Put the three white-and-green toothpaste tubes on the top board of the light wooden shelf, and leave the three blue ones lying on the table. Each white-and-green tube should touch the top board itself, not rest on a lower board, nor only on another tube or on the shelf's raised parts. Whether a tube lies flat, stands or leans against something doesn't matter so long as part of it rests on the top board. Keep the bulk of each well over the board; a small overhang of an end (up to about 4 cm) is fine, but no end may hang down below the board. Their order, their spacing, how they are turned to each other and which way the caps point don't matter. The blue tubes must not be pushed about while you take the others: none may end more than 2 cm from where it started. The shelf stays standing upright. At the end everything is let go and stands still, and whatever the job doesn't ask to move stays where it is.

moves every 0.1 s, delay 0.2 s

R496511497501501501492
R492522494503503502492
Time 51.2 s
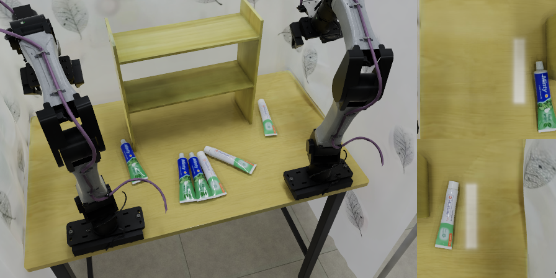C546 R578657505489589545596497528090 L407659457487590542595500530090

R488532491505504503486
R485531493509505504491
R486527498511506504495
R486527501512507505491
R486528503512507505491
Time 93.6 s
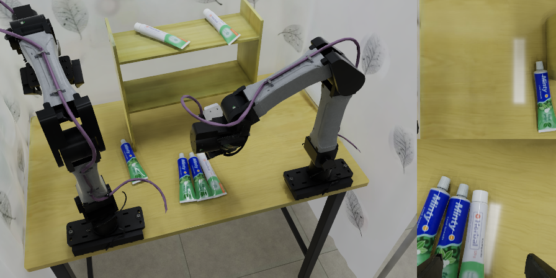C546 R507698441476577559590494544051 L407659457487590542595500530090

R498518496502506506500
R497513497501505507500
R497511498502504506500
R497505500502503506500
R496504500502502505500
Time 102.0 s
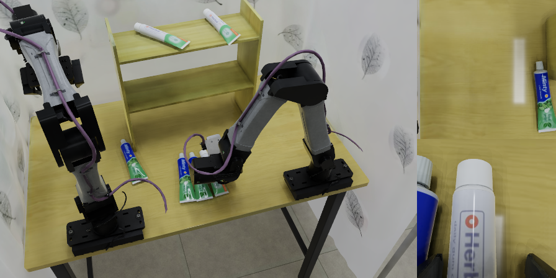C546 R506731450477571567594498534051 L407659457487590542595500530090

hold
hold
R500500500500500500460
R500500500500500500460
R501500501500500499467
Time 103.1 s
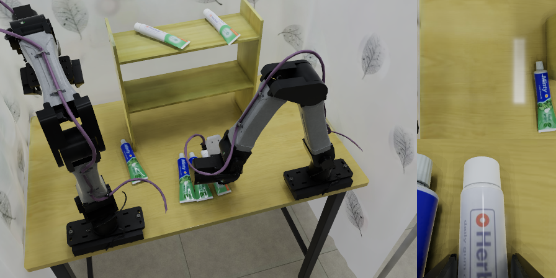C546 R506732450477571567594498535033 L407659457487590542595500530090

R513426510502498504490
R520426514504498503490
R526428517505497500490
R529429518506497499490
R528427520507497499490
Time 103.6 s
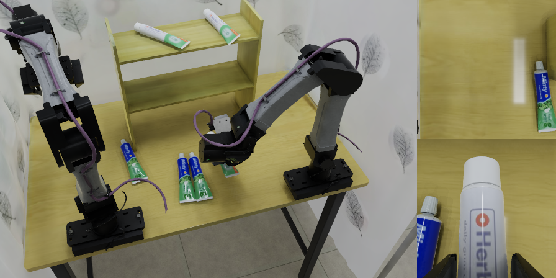C546 R511711452474571566593500537033 L407659457487590542595500530090

R527425520507497500490
R526424521508497501490
R525423521508497501490
R520422520509496501490
R515421519509496501490
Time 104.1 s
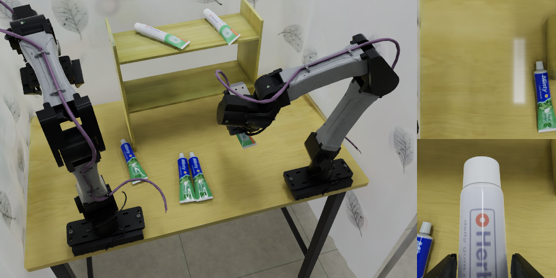C546 R521686457471569566592500540033 L407659457487590542595500530090

R505421518509495501490
R497422518509496502490
R487425520508496502490
R480430522508496501490
R476437530506497500490
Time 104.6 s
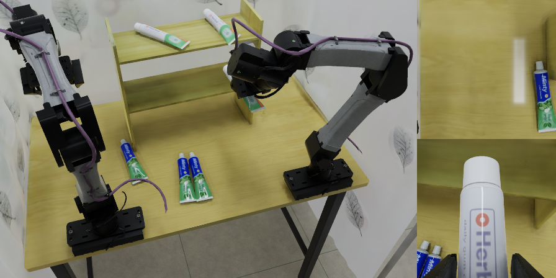C546 R522658463465564568589501545033 L407659457487590542595500530090

R475441536505496501490
R476453537503496501490
R476463534502495502490
R475468530501495502490
R481475519501495504490
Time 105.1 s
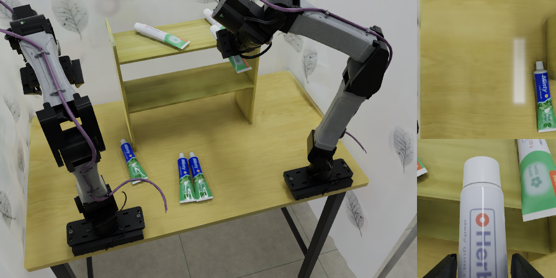C546 R513637477468561572590496544033 L407659457487590542595500530090

R481478521501496505490
R481480525501496505490
R475477535501498506490
R480480526501498507490
R479485524501497506490
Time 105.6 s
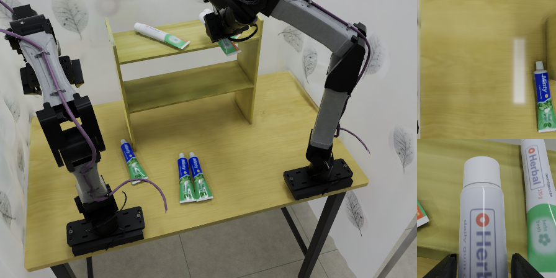C546 R506634488469564570589493546033 L407659457487590542595500530090

R480488526500496506490
R476486534501497507490
R477494536501498506490
R477498530501497506490
R479497524501497507490
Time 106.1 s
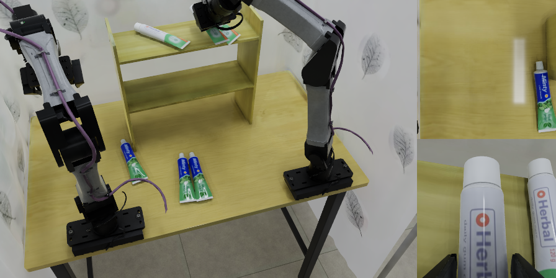C546 R500636501470567568589493546033 L407659457487590542595500530090

R482487516503497510490
R485485512505498511490
R487486509505498511490
R489490508505499510490
R491486507505499511490
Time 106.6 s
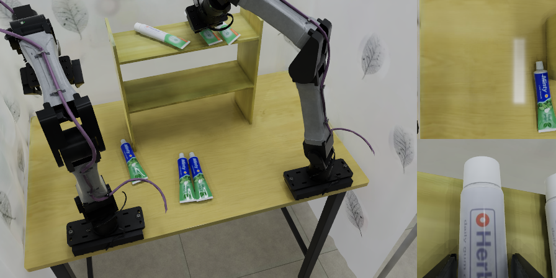C546 R495643508472571564588492547033 L407659457487590542595500530090

R493487506504499510490
R494490505504499508490
R495493504503499507490
R496496503503499507490
R496499503502499506490
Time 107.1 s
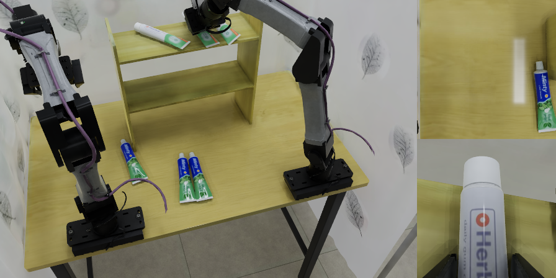C546 R494644510469568566588494547033 L407659457487590542595500530090

R496499502501499505490
R496499502500499503490
R496500502
R496499502
R496499502
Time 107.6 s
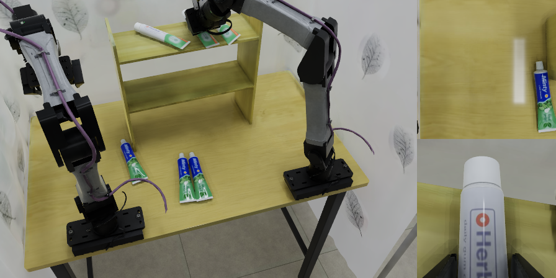C546 R494644510467566567588496547033 L407659457487590542595500530090

R496499502
R496499502
R497499502
R497500501
R497500501
R498500500
hold
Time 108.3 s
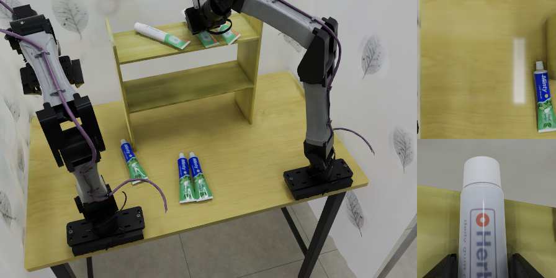C546 R493644511465566567588498548033 L407659457487590542595500530090

hold
R499500500500500500524
R500500499500500500524
R500500500500500500522
R501497500
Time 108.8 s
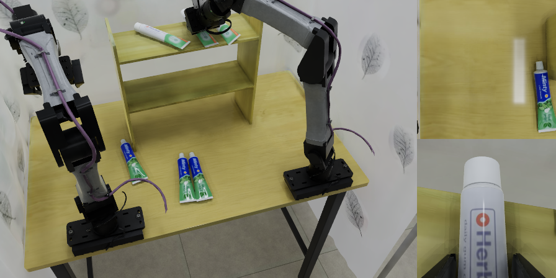C546 R493645511465566567588498548045 L407659457487590542595500530090

R501495500
R501495500
R504487494
R507478489
R513466479
R518460471
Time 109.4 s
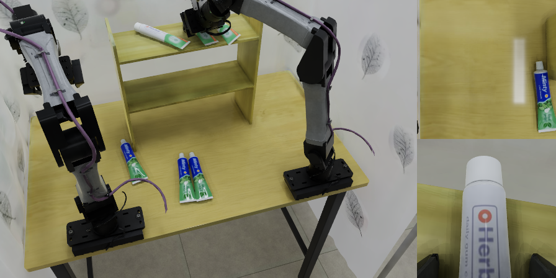C546 R493645510465566566588498548056 L407659457487590542595500530090

R523465463
R528472461499503498500
R529482465499504497533
R530485472499504498533
R529485478501504499518
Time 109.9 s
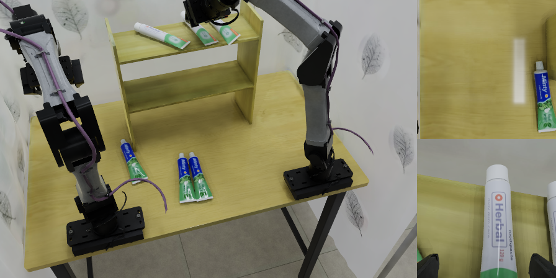C546 R495631499462565566586499551063 L407659457487590542595500530090

R526482483502504501500
R521483488502504502500
R518486491502504502500
R517487492502504502500
R517487490502503502500
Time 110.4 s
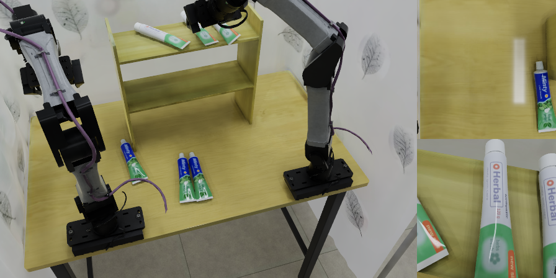C546 R500630492464567565586497550089 L407659457487590542595500530090

R518486489502503502500
R518486489502503502500
R517487491502503502500
R515488493502503502500
R514488496502503502500
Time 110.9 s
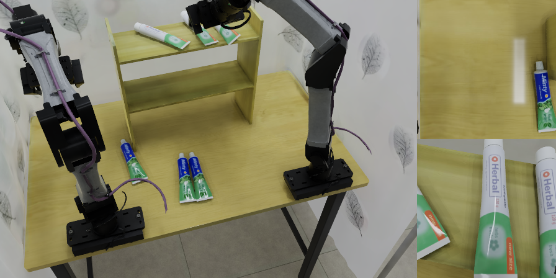C546 R502629489465567565587497550089 L407659457487590542595500530090

R514488497502503502500
R513488498502503502500
R512488498502502503500
R512488498502502503500
R510490498502502502500
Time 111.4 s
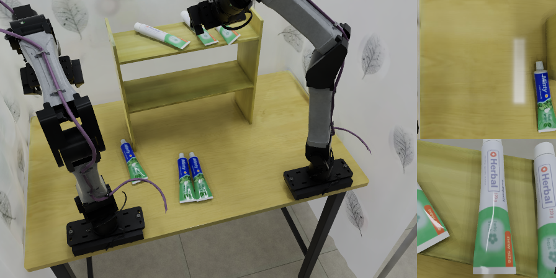C546 R503629488466567566587497549089 L407659457487590542595500530090

R507494499
R503498500
hold
hold
hold
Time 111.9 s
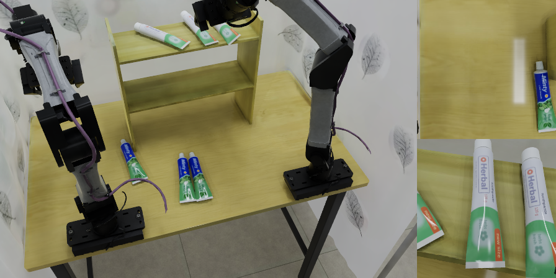C546 R506626487465565568588498547089 L407659457487590542595500530090

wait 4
R498501500
R498501500
R498502500
R498503500
R498503500
R498503500
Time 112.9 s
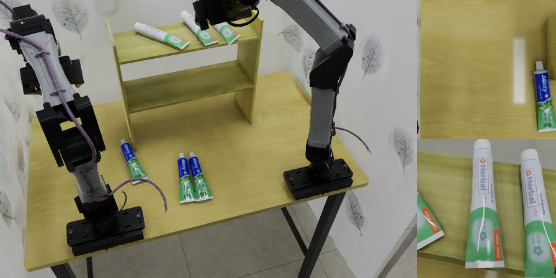C546 R506625487465565568588498547089 L407659457487590542595500530090

R498503500
R499503500
R499503500
R499502500
R499502500
R499502500
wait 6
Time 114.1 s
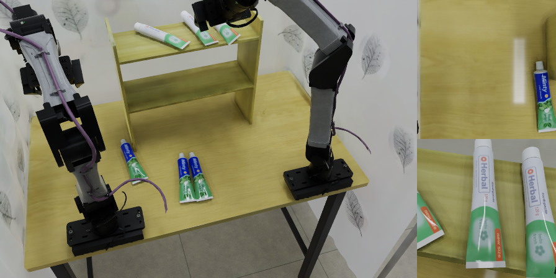C546 R505626487466565568588497547089 L407659457487590542595500530090

hold
hold
hold
hold
hold
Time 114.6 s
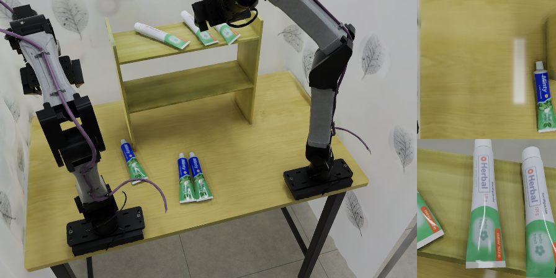C546 R505626487466565567588497547089 L407659457487590542595500530090

hold
hold
hold
hold
hold
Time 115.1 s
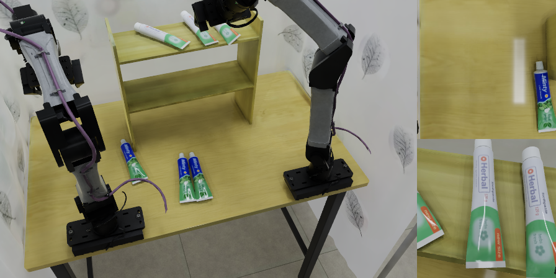C546 R505626487466565567588497547089 L407659457487590542595500530090

done
